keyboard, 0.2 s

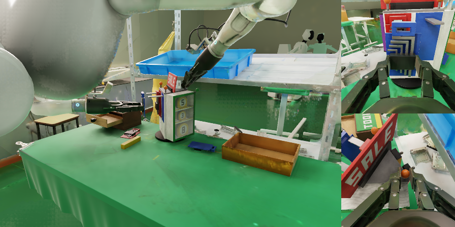R 67 174 1055, -44 65 61, 78 -6 63, 16. L -138 273 1042, 97 7 21, 21 1 -98, 46. Camera 422, 0 28 96, 100 0 0

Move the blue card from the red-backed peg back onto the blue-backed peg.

R> x1 L> d1 r1 s23 x13
